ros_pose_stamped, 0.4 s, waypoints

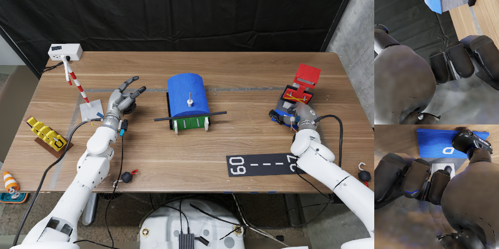R 588 -380 35, 34 12 -93, -57 82 -10, 38, tips -83 -139 224, -80 -186 225, -38 -138 130, -17 -140 127, 0 -150 119. L 644 194 155, 40 -91 7, 83 34 -44, 95, tips -69 119 218, -73 232 216, -22 148 125, -2 150 121, 15 159 110. Camera 22 35 869, 53 -1 -85, -2 -100 0
right_pose: {position: {x: 0.5879, y: -0.3804, z: 0.0355}, orientation: {x: -0.300, y: 0.936, z: 0.008, w: 0.183}}
right_gripper: {position: 0.0384}
right_thumb: {thumb_x: -0.0831, thumb_y: -0.1392, thumb_z: 0.2240}
right_index: {index_x: -0.0797, index_y: -0.1861, index_z: 0.2247}
right_middle: {middle_x: -0.0384, middle_y: -0.1376, middle_z: 0.1297}
right_ring: {ring_x: -0.0169, ring_y: -0.1397, ring_z: 0.1272}
right_little: {little_x: -0.0003, little_y: -0.1497, little_z: 0.1189}
left_pose: {position: {x: 0.6445, y: 0.1945, z: 0.1553}, orientation: {x: 0.233, y: 0.640, z: -0.527, w: 0.509}}
left_gripper: {position: 0.0950}
left_thumb: {thumb_x: -0.0687, thumb_y: 0.1191, thumb_z: 0.2181}
left_index: {index_x: -0.0729, index_y: 0.2322, index_z: 0.2158}
left_middle: {middle_x: -0.0221, middle_y: 0.1484, middle_z: 0.1250}
left_ring: {ring_x: -0.0018, ring_y: 0.1505, ring_z: 0.1213}
left_little: {little_x: 0.0150, little_y: 0.1587, little_z: 0.1104}

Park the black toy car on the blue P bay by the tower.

right_pose: {position: {x: 0.5865, y: -0.3739, z: 0.0374}, orientation: {x: -0.295, y: 0.938, z: 0.010, w: 0.180}}
right_gripper: {position: 0.0416}
